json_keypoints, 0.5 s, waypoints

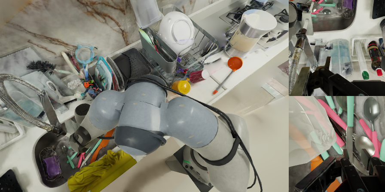R 484 149 101, 4 29 -96, 99 -11 0, 29. L 346 352 594, 48 2 -88, 2 100 3, 88. Camera 131 -47 1014, 36 -26 -90, -58 -81 0
{"right": {"points": [479.6, 113.7, 215.3, 459.5, 151.5, 100.5, 508.2, 146.0, 100.6]}, "left": {"points": [287.8, 350.1, 699.5, 346.7, 405.9, 596.0, 344.6, 298.2, 592.8]}}

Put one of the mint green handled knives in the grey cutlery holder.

{"right": {"points": [479.4, 132.3, 151.9, 461.0, 170.6, 37.1, 509.0, 163.8, 37.4]}}
